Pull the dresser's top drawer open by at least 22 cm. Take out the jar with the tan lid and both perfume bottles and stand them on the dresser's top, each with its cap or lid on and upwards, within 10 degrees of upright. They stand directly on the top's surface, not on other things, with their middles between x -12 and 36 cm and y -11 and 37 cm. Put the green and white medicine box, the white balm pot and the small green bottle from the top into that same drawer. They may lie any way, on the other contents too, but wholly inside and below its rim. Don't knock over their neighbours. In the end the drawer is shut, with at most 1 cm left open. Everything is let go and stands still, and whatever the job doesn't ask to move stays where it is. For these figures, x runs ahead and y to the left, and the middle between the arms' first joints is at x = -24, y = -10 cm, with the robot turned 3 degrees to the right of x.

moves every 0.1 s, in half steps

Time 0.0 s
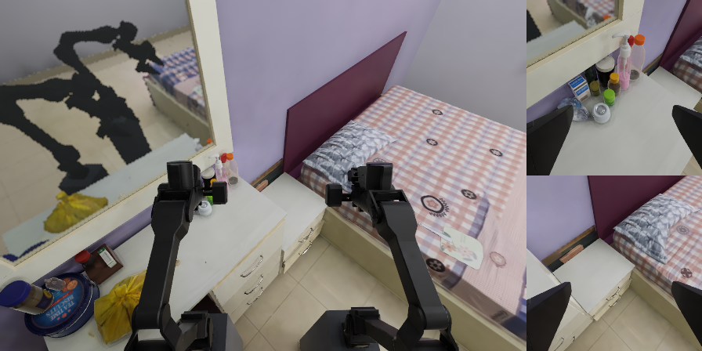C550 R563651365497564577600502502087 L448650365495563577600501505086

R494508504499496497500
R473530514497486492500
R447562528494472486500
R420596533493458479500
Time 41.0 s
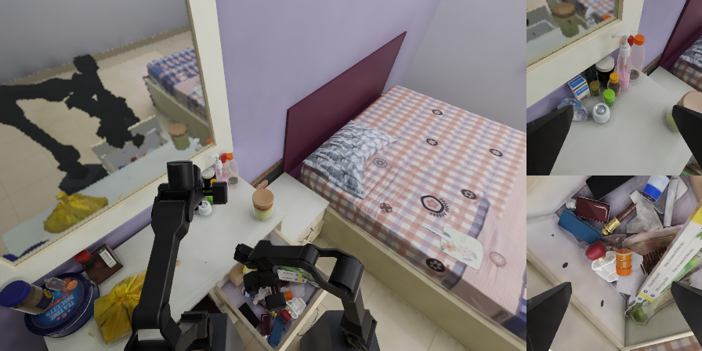C550 R509729310517598489477514596087 L448650365495563577600501505086

R518516467495482493500
R503504493
hold
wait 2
R501508498498496499500
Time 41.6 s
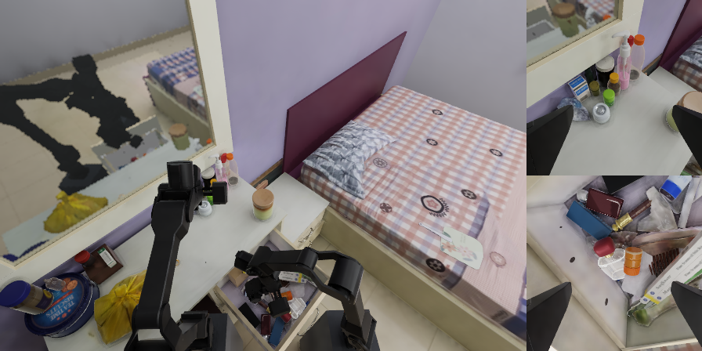C550 R510730307519598489473516595087 L448650365495563577600501505086

R500530496493484497500
R501558489486470493500
R502582481479460492500
R507594477475454492500
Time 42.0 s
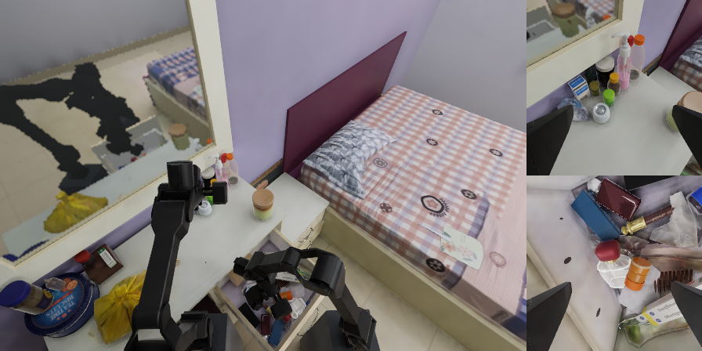C550 R511742305526595483454527585087 L448650365495563577600501505086

R517598473473452491500
R520590472474456494500
R521572475479466497500
R515546483486478498500
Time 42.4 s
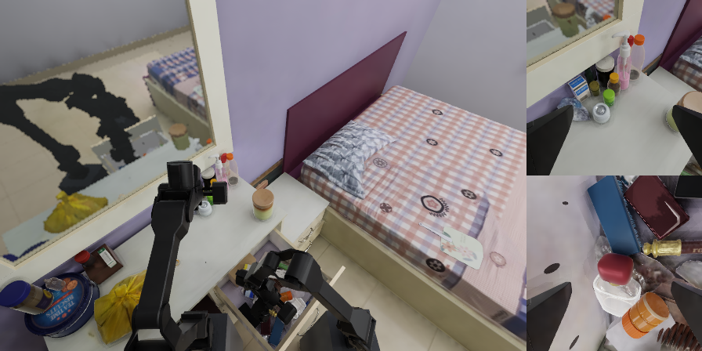C550 R515758301534591477435541564087 L448650365495563577600501505086

R507520495495490497500
R501504498
hold
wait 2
R504508500495498496492
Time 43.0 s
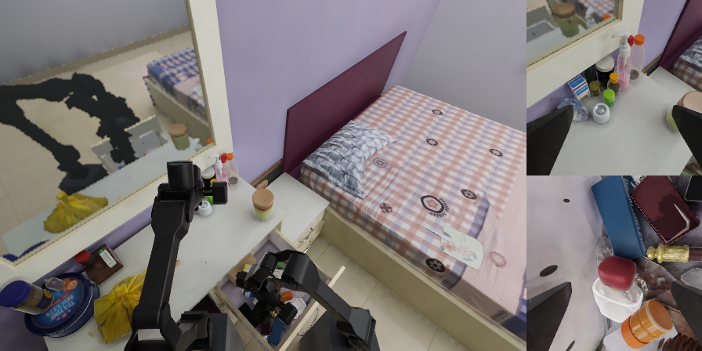C550 R515760300536590476434543562083 L448650365495563577600501505086

R509514500490496493492
R513520500488496492486
R514518498488496492487
R510518498488496492495
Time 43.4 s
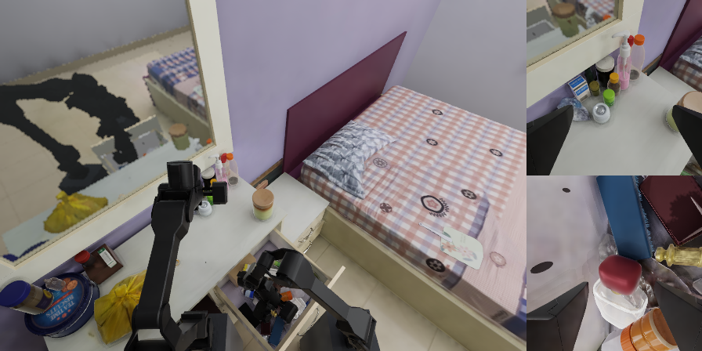C550 R518763300541586470435551556062 L448650365495563577600501505086

R510516498488494492507
R507510499493496497500
R505508498496498498495
R505510498498500499495
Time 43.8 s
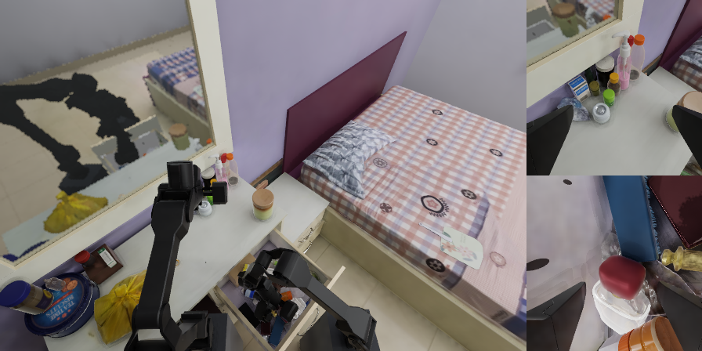C550 R519765300544584468435555552059 L448650365495563577600501505086

R505512498
R505512498496500498500
R508510497
R505508498
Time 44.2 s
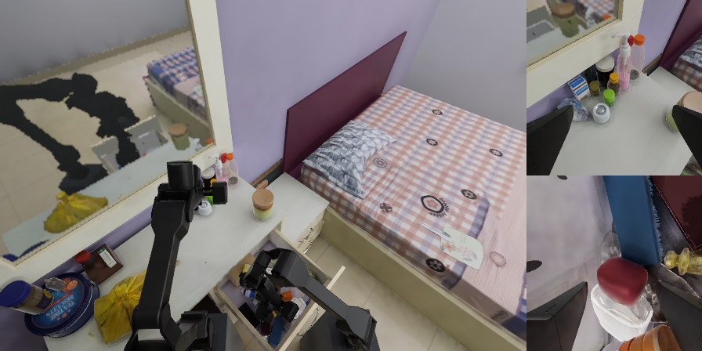C550 R520767300545583467435556552059 L448650365495563577600501505086

R504506497
R504508497
R504508497
R506508496
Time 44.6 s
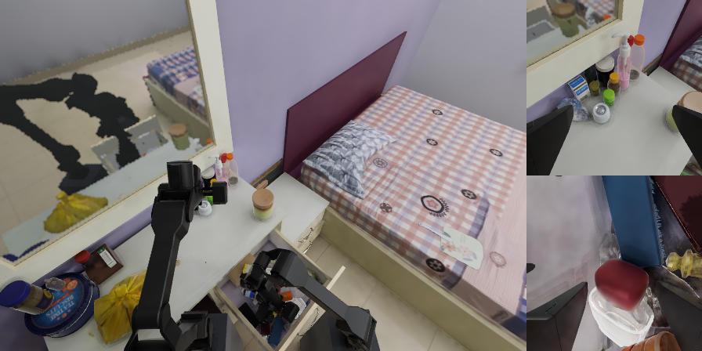C550 R521769299545583467435556552059 L448650365495563577600501505086

R506508496
R506508496
R504506497
R504506497
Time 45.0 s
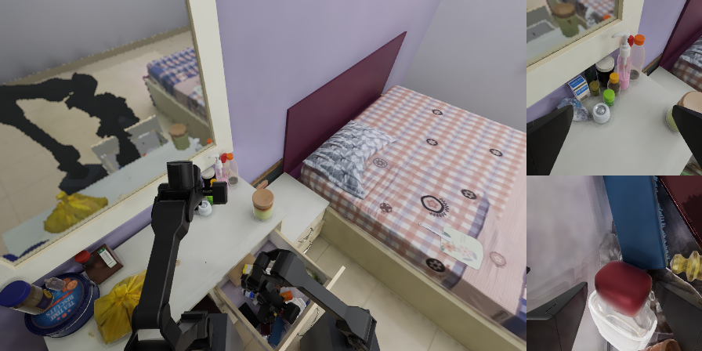C550 R521770299545583466435556552059 L448650365495563577600501505086

R504508497
R506508496
R504506497
R504502497
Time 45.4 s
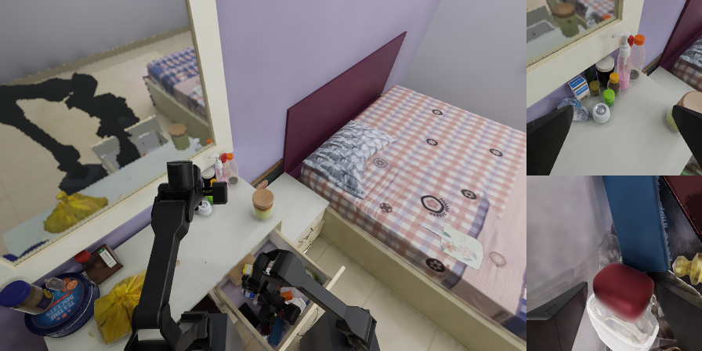C550 R522771298545583466435556552059 L448650365495563577600501505086

R501500498498500499492
R500500500500500500492
R501500498500500500485
R501502498500500500485
